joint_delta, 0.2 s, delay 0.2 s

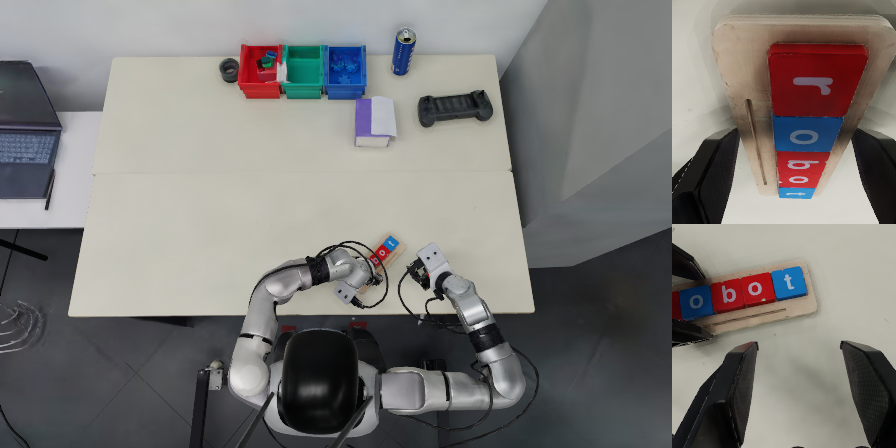R joints -6 -84 6 -20 67 38 18, 285 -213 87, 56 42 -72, 59 -80 -1, 48. L joints -91 6 -89 32 55 -43 -38, 280 -98 14, 25 -21 -94, 66 75 0, 62. Camera 46 -23 1127, 31 1 -95, 2 -100 -1

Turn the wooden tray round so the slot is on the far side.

R500500500500500500500501 L502494510528471506469495
